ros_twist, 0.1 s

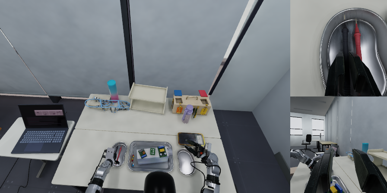R 299 -164 273, 31 85 42, 94 -34 0, 29. L 317 279 25, 76 -11 -64, -13 -99 1, 9. Camera -75 47 1052, 68 3 -73, 5 -100 0

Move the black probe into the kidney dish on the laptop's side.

right_twist: {linear: {x: 0.000, y: 0.000, z: 0.000}, angular: {x: 0.00, y: 0.00, z: 0.00}}
right_gripper: {position: 0.031}
left_twist: {linear: {x: -0.004, y: -0.001, z: -0.011}, angular: {x: 0.00, y: 0.00, z: 0.00}}
left_gripper: {position: 0.000}
